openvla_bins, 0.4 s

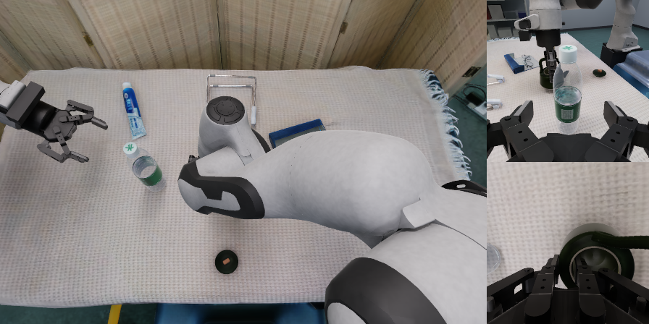R -86 33 852, -17 39 91, 98 16 11, 17. L -355 -47 746, 88 42 23, -32 87 -38, 85. Camera 858, 0 -41 -91

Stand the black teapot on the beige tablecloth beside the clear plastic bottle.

128 131 134 128 128 128 1 128 128 128 128 128 128 255
